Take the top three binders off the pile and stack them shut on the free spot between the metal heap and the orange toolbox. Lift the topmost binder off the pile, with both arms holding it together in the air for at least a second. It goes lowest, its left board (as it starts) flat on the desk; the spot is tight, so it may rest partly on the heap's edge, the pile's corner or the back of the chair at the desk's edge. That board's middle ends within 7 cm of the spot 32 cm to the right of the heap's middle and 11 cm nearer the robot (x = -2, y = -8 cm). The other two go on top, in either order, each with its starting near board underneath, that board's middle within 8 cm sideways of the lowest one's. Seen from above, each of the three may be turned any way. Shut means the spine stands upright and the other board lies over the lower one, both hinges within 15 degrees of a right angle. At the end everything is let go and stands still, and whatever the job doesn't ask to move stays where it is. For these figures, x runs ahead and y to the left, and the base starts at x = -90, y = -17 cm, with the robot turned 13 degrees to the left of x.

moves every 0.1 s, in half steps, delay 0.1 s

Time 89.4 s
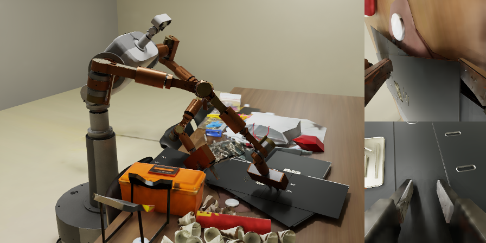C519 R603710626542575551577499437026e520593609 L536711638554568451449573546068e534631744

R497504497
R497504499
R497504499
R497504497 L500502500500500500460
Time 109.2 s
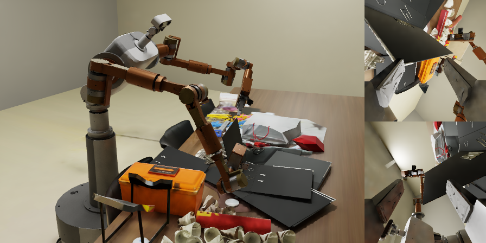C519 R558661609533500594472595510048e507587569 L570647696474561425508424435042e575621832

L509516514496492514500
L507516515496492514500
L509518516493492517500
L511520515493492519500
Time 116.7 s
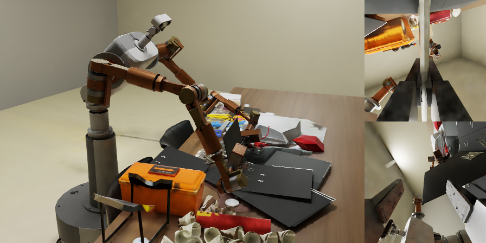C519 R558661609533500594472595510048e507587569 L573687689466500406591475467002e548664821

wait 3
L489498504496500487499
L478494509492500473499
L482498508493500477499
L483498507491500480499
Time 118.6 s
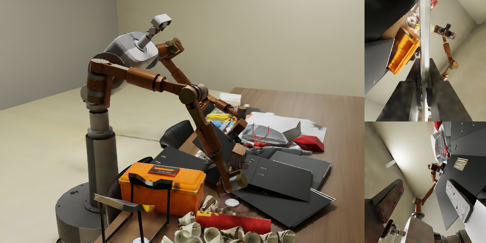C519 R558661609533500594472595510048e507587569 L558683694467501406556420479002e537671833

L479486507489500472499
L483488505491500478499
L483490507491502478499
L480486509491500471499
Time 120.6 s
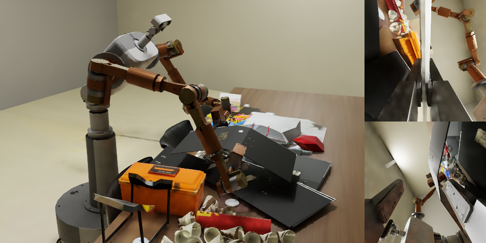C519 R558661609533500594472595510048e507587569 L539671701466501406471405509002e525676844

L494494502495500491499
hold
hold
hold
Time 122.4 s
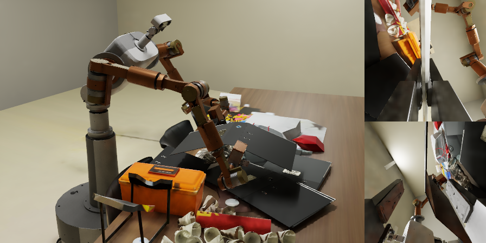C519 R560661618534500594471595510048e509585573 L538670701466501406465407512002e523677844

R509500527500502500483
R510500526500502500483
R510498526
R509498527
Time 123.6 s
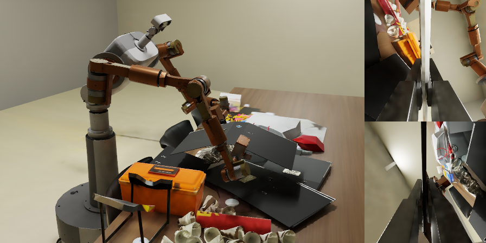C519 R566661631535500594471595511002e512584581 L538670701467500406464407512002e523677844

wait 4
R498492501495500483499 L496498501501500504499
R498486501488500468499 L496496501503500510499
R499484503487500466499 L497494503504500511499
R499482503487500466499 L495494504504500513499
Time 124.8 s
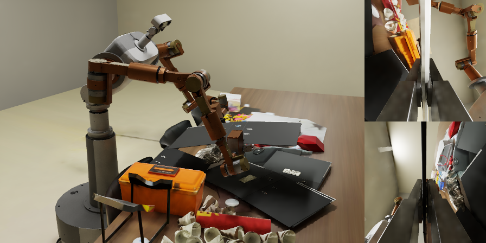C519 R565656632535500593513599495002e511578580 L536667702466500406476403509002e525675846

R492484502488498464500 L496494501504500513499
R490484503488500464500 L494494502504500513499
R489486506487500466500 L495494504506500513499
R489484506487500466500 L497494503506498513499
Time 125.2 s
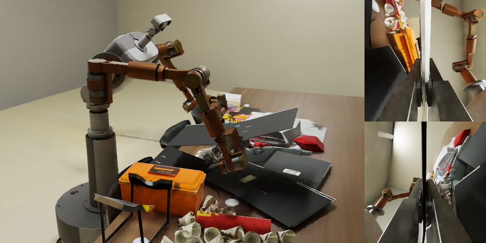C519 R563653633535500594539591485002e511575580 L535666703467500406484401506002e525675848

R489484506487500466500 L496494501504498511499
R489486506487498466499 L496496501504500511499
R489488504487498466500 L497496503506500511499
R487488504489500466500 L497494503506500513499
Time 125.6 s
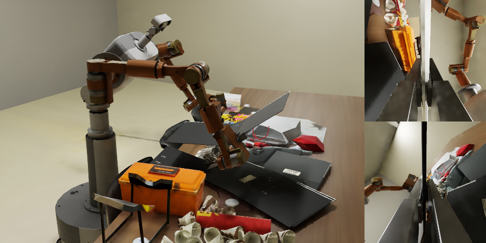C519 R561650634535500594561576477002e510571580 L534665703467500406493400502002e526673849

R485488507489500466500 L496494501504500513499
R485488507487500466499 L498496501504500511499e498500501
R483490507487500466499 L498494501504500511499
R483490507487500466500 L498494501504500513499
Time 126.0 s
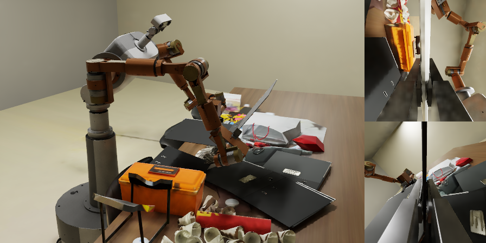C519 R558647635535500594579554471002e509568579 L534663703467500406501400499002e527672850

R483492507487500466499 L499496503506500511499
R483492507489498466499 L499494503506498511499
R483494507489498466499 L498494501504498511499
R481494506487500466499 L498494501504500511499
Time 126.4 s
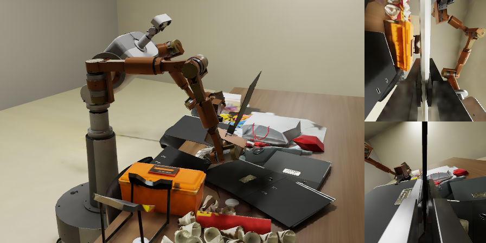C519 R554646637534500594591527467002e508565578 L533662704468501405510401496002e528671851

R481494506488500468499 L499494503504500511499
R482496508490500468499e502492506 L500496500503500510499
R482496508489500466499e502494506 L500498500504500507499
R482496508487500466499 L500498500504500505499
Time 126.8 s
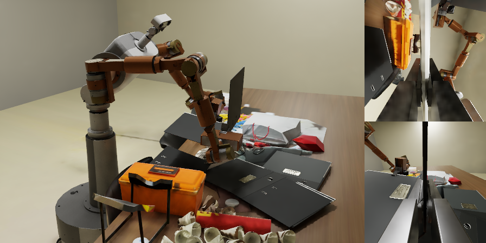C519 R550645638534500594594499466002e508564578 L533661704468501405517402494002e529670852

R482494508487500466499 L500498500502500506499
R481494506490500468499
R481496506490500468499
R481498506487500466499
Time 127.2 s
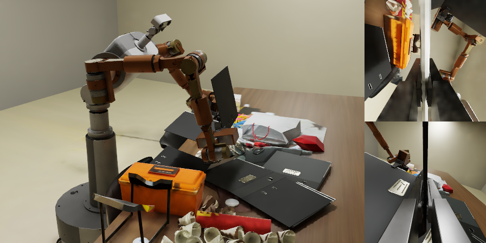C519 R545644640534500594590471468002e507562578 L533660704468501405519402493002e530670852

R481498506487500466499
R482496508490500468499
R482498508490500468499
R483502505487500466499
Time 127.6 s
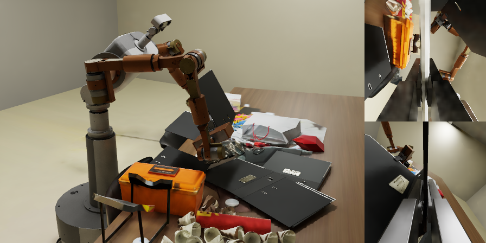C519 R541644642534500594579445472002e507561577 L533660704468501405520402493002e530670852

R483502505487500466499
R482502508490500468499
R489500506495500483499
R490502503495500483499
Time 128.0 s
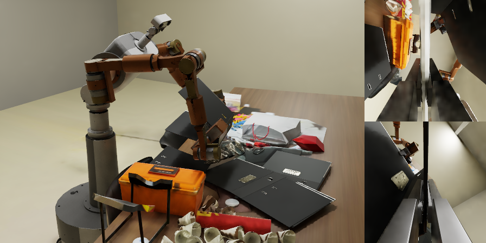C519 R537645643533500594562425478002e506561576 L533660704468500405520402493002e530670852

R487504504491500473499
R492502502494500481499
R492502502495500483499
R489504504491500480499
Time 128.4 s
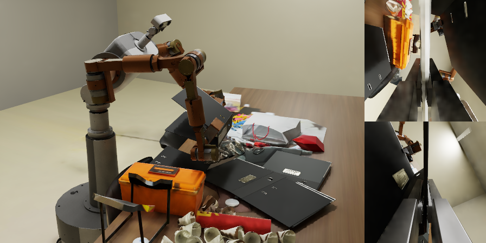C519 R535645644533500594549415483002e506562575 L533660704468501405520402493002e530670852

R489504506491500480499
R491502505494500481499
R492502502495500483499
R492504502495500483499
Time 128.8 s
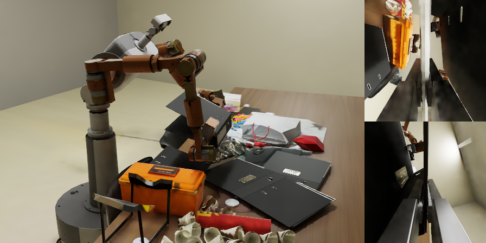C519 R533646645533500594535407488002e505562574 L533660704468500405520402493002e530670852

R494504502495500485499
R494504502496500487499
R494502502496500489499
R496502501497500490499
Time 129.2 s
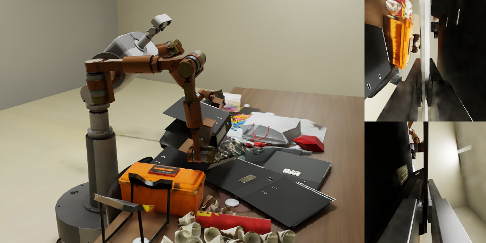C519 R532647645533500594523403492002e505563574 L533660704468500405520402493002e530670852

R496502501497500490499
R496502501497500490499
R497502503497500490499
hold
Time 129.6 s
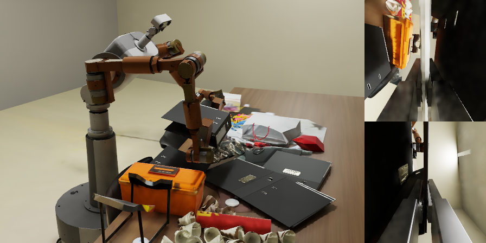C519 R531648645533500594515401495002e505564573 L533660704468500405520402493002e530670852

R498502501498500494499
R496502501498500492499
R496502501498500492499
R496502501498500492499
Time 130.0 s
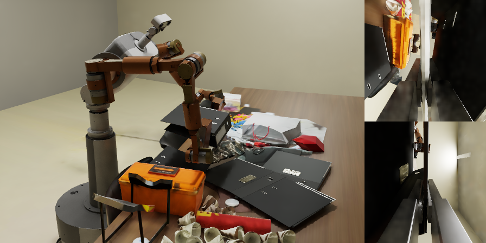C519 R531648645533500594509400497002e505564573 L533660704468500405520402493002e530670852

R496502501497500490499
R496502501497500490499
R496502501498500492499
R499502503498500494499
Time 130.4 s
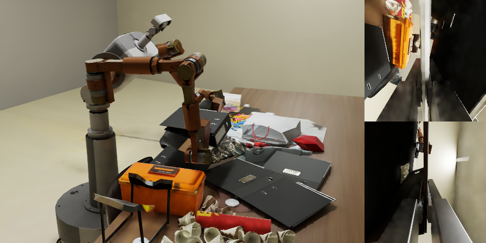C519 R530649646534500594502400500002e505565572 L533660704468500405520402493002e530670852

R501500502
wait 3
R504502499
R509504495
R511504496
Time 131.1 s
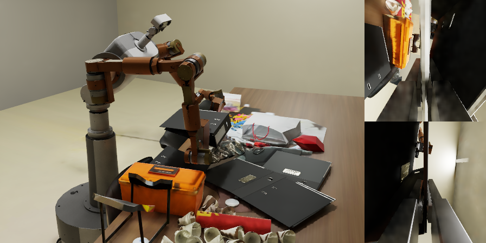C519 R530649646533500594500400500002e505565572 L533660704468500405520402493002e530670852

R510502497
R508502498
R508504498
R508504498
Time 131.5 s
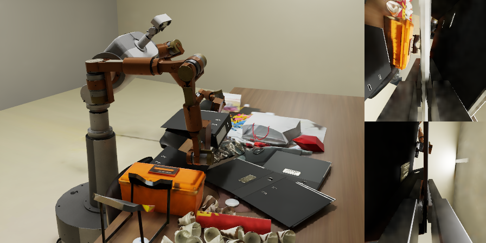C519 R531650645533500594500400500002e506566572 L534660704469501405520402493002e530670852

R507502496
R507502496
R506502498
R506502498
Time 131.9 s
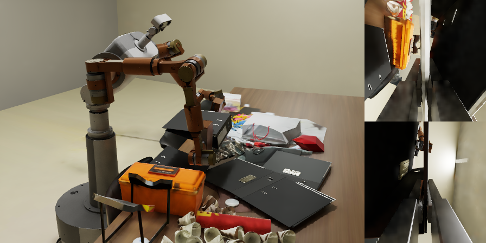C519 R533650645533500594499400500002e506566573 L534661704469501405520402492002e530670852

R506502498
R504502499
R504502499
R506502498
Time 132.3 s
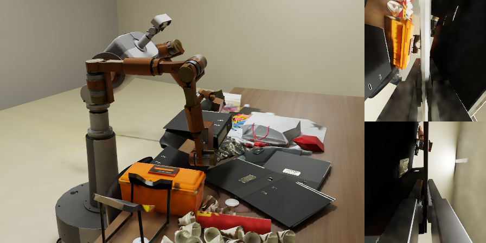C519 R534650644533500594499400500002e506567573 L534661704468501405520402492002e530670852

R506502498
R506502498
R504502499
R503502497
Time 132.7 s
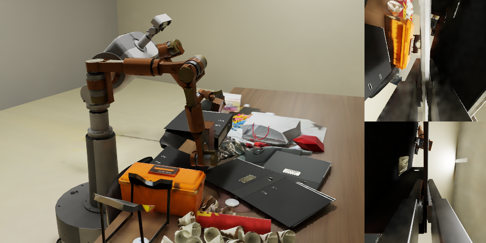C519 R535651644533499594499400500002e506567573 L533661704468501405521402492002e530670852

R505502496
R504502499
hold
hold
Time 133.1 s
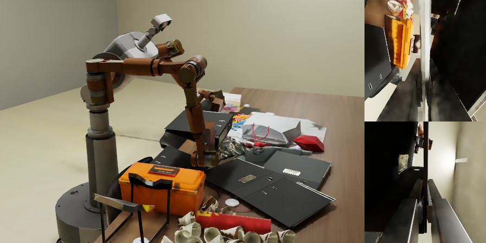C519 R536651644533499594499400500002e506567573 L533661704468501405520402492002e530670852

hold
hold
R502498499501500502535
R500496500501500502535
R500496500499500498520
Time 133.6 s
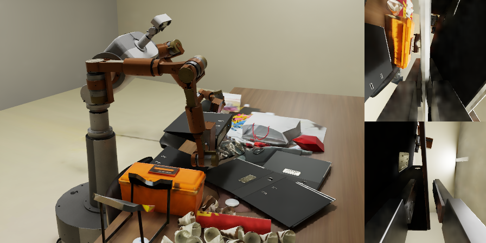C519 R536651644533500594501400499026e506567573 L532661704467501406519402492002e530670852

R500494500
R494496489
R491498478
R490498474
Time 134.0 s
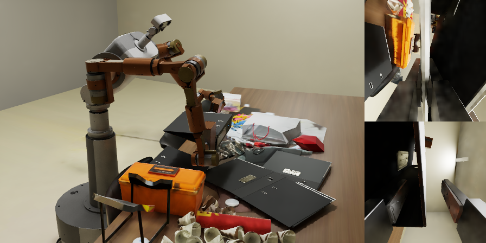C519 R536651642534500594500400500036e506567572 L532661704467501406520402492002e530670852

R490498474
R490500476
R490500474
R491498473
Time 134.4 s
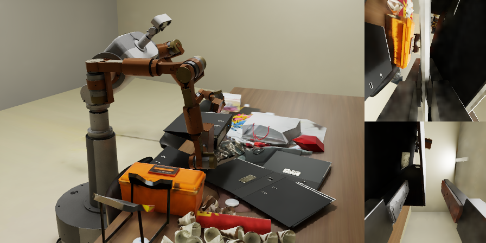C519 R534651637534500594500400500036e504567569 L532661704467501405520402492002e530670852

R490498474
R496500482501502504500 L492508502502500499499
R503502491502502508500 L484516503504500499499
R505502494500502506500 L478520503504502499499
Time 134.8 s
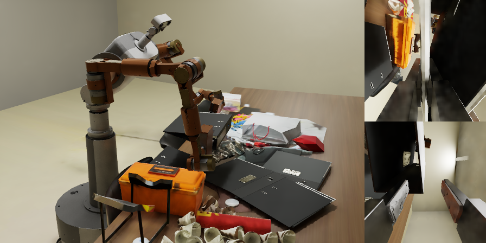C519 R532651632534500594503400499036e503567567 L531662704467502405520402491002e530669853

R504502494500502506500 L480520502504502499499
R502504493501504508500 L480520504506500498499
R504502492501504508500 L480520504505500496499
R504500494501502508500 L480520504503502497499
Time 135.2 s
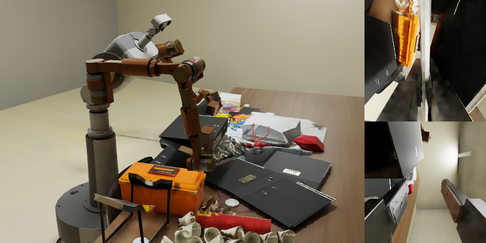C519 R533652631536502593509400499036e502566567 L527667705467506406518402487002e530669854

R504500494500502506500 L482518502504502499499
R504502494500502506500 L482518502506502498499
R504502492500502506500 L480518504
R504502492500504506500 L480520504503500497499e491504505
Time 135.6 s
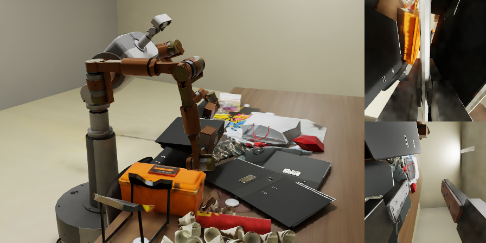C519 R535652629538504593515401499036e502565567 L523671705466510407517403484002e530668856

R503502495501504508500 L480520502505500496499
R503502495501502508500 L480520502506502498499
R504502492500502506500 L480520504
R504500494501502508500 L482518504503500497499
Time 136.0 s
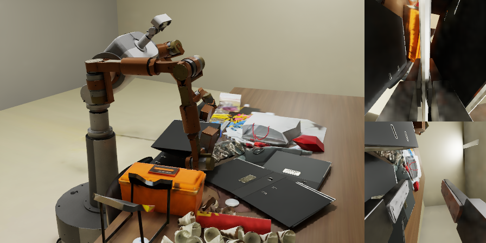C519 R535653628540507592522402498036e502564567 L519675706465513407515403480002e529668857

R504500494501502508500 L482518504505500496499
R504502494500502506500 L484518501
R504502494500504506500 L483520499e480512498
R504502494500504506500 L483522499e478514497
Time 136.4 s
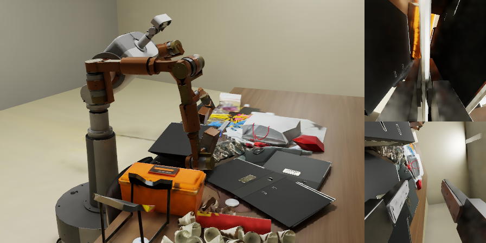C519 R537653626541509591528404497036e502563567 L515679706465516408513403478002e528668857

R504502492501502508500 L481522500502502499499
R504502492501502508500 L482522502
R504500494500502506500 L484522501
R504500494500502506500 L481522500502500499499
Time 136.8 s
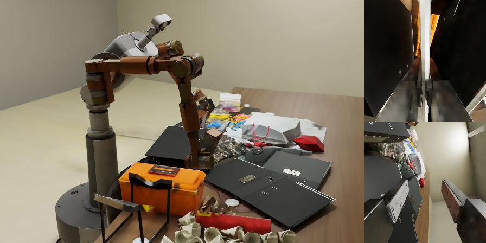C519 R538654624543512590534406496036e501562567 L511684706465517408513403477002e525670857

R503502495500502506500 L483518499
R504502494501504508500 L487520498
R506502492499504511500 L487524498
R506502492499504511500 L487524498
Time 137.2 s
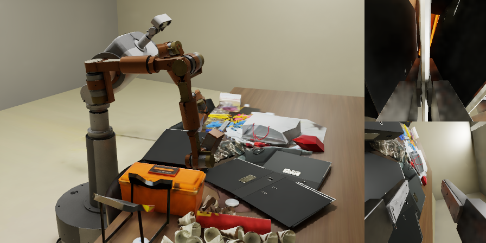C519 R539655623544515588540409495036e501561567 L508688706465518408512404477002e523672857

R506502492501504510500 L487524498
R504502492501502510500 L486524496e473516494
R504504492499502509500 L487522498e473516494
R509504489500506515500 L491524497504502499514
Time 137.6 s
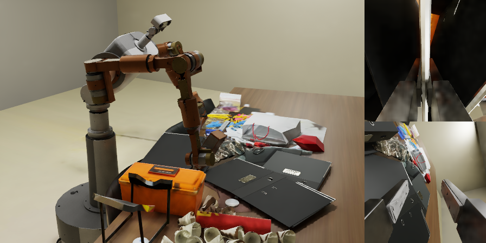C519 R540656621545519587548413494036e501559568 L505694706465518408512404477002e519674856

R512506484500508521500 L495528497506504498505
R512506484500506521500 L499524496
R514506483501508523500 L497516499511506496500
R515508481500510525500 L497510503518512492507
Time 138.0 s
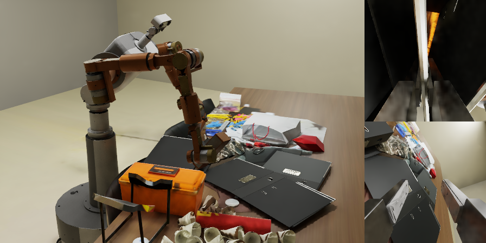C519 R542657618547526585562422490036e502556570 L504698705463521409512405473003e519675854

R510506484499506517500 L501504502512510490506
R511510494500506515500 L501504502512510492505e525494486
R518516503501508516500 L499504503517512493500
R520518504499508517500 L501504502516510491500
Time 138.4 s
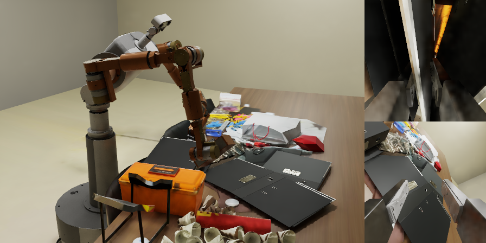C519 R545660615547533582572432485036e503554573 L503700706457534416504408461012e527672851

R513512502500506513500 L501504502512508492500
R513512507499506509500 L501502502509506495505
R516516510499506509500 L501502502509506495505
R517518514501506508500 L501502502511506494500
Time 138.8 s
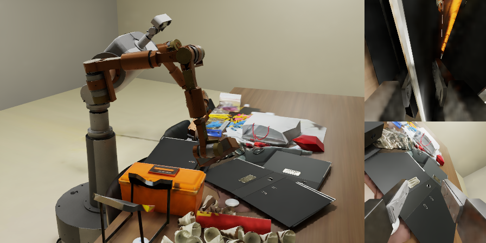C519 R549663616549538579577440481036e504554577 L503700706454543422498412453017e532670847

R517518514501506508500 L501502502511506494500
R516518512499506509500 L500502500509508495500
R514514510499506509500 L500500500507506496500
R514514512501506508500 L502502506507506496500e504500486
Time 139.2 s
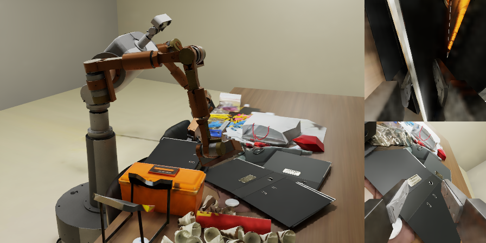C519 R553667618550542576581445477036e506555580 L503701706452551428492416446018e536669843

R517518514501506508500 L503504510509508495500e507500487
R517518514499506509500 L502504508509506495500
R516518512499506509500 L504504507508506493500
R516518512499506509500 L503506510508508493500
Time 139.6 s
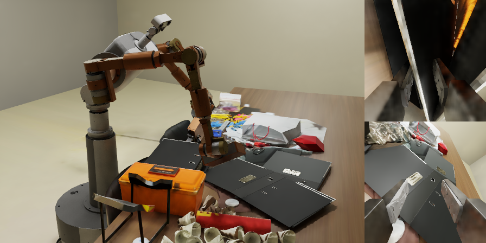C519 R556671621551546573583451473036e508556584 L503702708451557434486420441018e538668840

R514516512498506507500 L505504509507506496500
R514514512500506506500 L507500510506504498500
R516516512501506508500 L509496514504504499500
R517518514499506511500 L511494515503504497500
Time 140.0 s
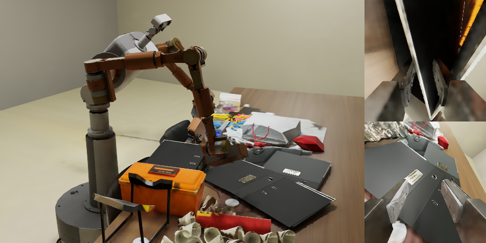C519 R560675623551550570584457469036e510557587 L504702710449561439482423438018e541666838

R517518514499506511500 L511496515
R517516514501506508500 L511494513503502497500e499500504
R514514512500506506500 L509496514e499500503
R514516510499506509500 L510494512497502499500
